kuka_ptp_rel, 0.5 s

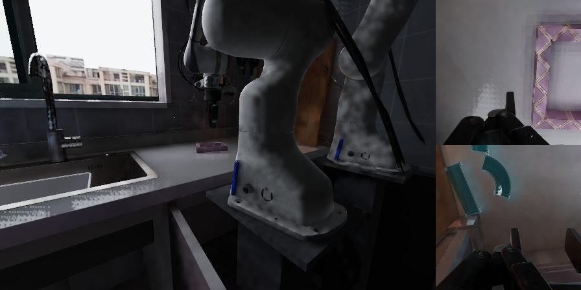R joints 9 -17 0 -124 -1 107 17, 460 -148 363, 0 0 -100, 14 99 0, 44. L joints -16 6 -4 -140 3 149 -90, 467 62 106, 4 0 -100, -91 41 -4, 60. Camera -251 521 183, 81 -55 -19, -56 -83 0

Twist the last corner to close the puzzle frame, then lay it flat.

R: GRIP(43.8)
L: PTP_REL {A1 -0.41, A2 -4.21, A3 0.94, A4 -0.16, A5 -0.45, A6 -4.07, A7 1.10}
L: GRIP(60.1)
